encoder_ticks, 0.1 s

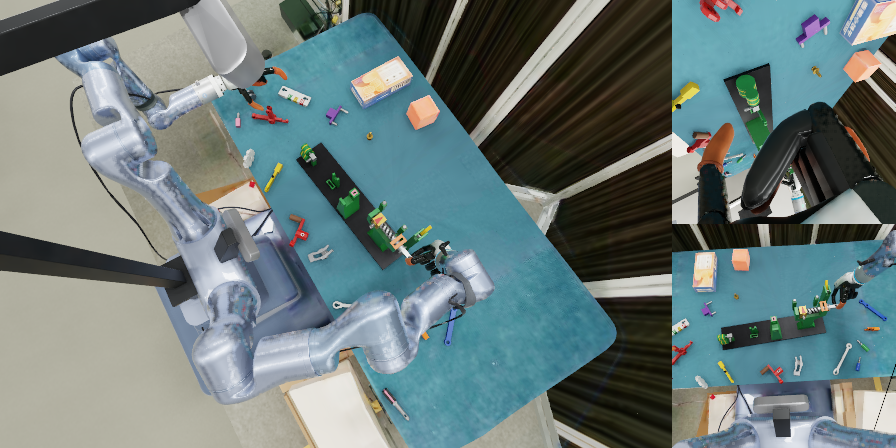R joints 83 -66 -2 -45 158 53 -181, 425 -219 158, -57 64 -51, 72 9 -69, 19, tips -35 95 111, -58 113 138, -43 77 79, -57 76 66, -73 78 56. L joints -5 -63 -4 -100 85 86 1, 331 386 200, 46 -63 -63, 87 16 47, 101, tips 20 67 139, 30 160 140, 30 83 80, 44 81 69, 59 84 56. Camera 197 -224 1051, 12 20 -97, 87 -50 0
2993,1300,2023,1533,3845,2647,-16,19,-35,95,111,-58,113,138,-43,77,79,-57,76,66,-73,78,56,1992,1336,2004,905,3015,3023,2062,101,20,67,139,30,160,140,30,83,80,44,81,69,59,84,56

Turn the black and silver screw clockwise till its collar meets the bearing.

2982,1406,2014,1296,3824,2427,10,25,-34,96,111,-58,112,138,-43,77,79,-57,76,66,-73,78,56,1992,1336,2004,905,3015,3023,2062,101,20,67,139,30,160,140,30,83,80,44,81,69,59,84,56
